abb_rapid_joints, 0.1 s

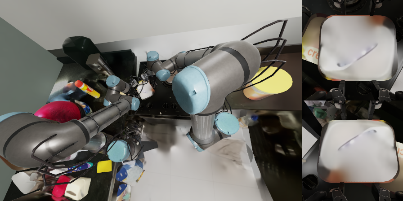R joints 106 -71 114 -133 -77 90, 449 24 153, -7 21 -97, 96 28 0, 53. L joints 59 -86 137 -151 -99 -138, 406 169 154, 6 -22 -97, -96 -28 1, 51. Camera -28 -22 954, 40 10 -91, -23 -95 -20
T_ROB_R: MoveAbsJ [106.0,-71.2,114.1,-132.5,-77.0,89.8], vmax, fine, tool0;
T_ROB_R: g_MoveTo 52.6;
T_ROB_L: MoveAbsJ [58.8,-86.0,137.1,-150.6,-98.7,-138.0], vmax, fine, tool0;
T_ROB_L: g_MoveTo 51.1;

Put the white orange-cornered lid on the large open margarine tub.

T_ROB_R: MoveAbsJ [95.9,-73.3,117.6,-133.5,-77.0,88.1], vmax, fine, tool0;
T_ROB_R: g_MoveTo 52.5;
T_ROB_L: MoveAbsJ [53.5,-76.2,125.2,-148.4,-99.0,-134.8], vmax, fine, tool0;
T_ROB_L: g_MoveTo 51.0;
